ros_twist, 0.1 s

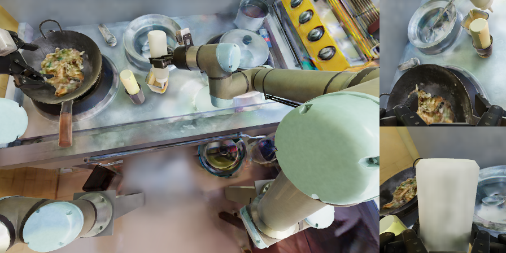R 555 88 213, 47 73 -50, 67 -66 -33, 63. L 452 411 321, 54 -18 -82, -81 -35 -46, 82. Camera 82 16 753, 32 -6 -94, -6 -100 4

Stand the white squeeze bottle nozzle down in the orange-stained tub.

right_twist: {linear: {x: 0.056, y: 0.081, z: 0.040}, angular: {x: 0.05, y: -0.83, z: 0.56}}
right_gripper: {position: 0.024}
left_twist: {linear: {x: 0.000, y: 0.000, z: 0.000}, angular: {x: 0.00, y: 0.00, z: 0.00}}
left_gripper: {position: 0.082}
